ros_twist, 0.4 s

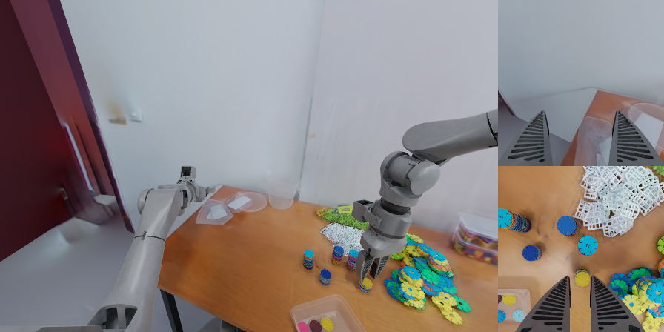R 142 -317 53, 0 0 -100, 25 -97 0, 36. L 509 233 116, 88 1 -47, 1 -100 -1, 119. Base. Camera -240 25 584, 90 -1 -43, -1 -100 0

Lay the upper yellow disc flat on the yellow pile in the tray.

right_twist: {linear: {x: -0.003, y: -0.003, z: -0.006}, angular: {x: 0.00, y: 0.01, z: 0.00}}
right_gripper: {position: 0.037}
left_twist: {linear: {x: 0.000, y: 0.000, z: 0.000}, angular: {x: 0.00, y: 0.00, z: 0.00}}
left_gripper: {position: 0.119}
cmd_vel: {linear: {x: 0.000, y: 0.000}, angular: {z: 0.000}}
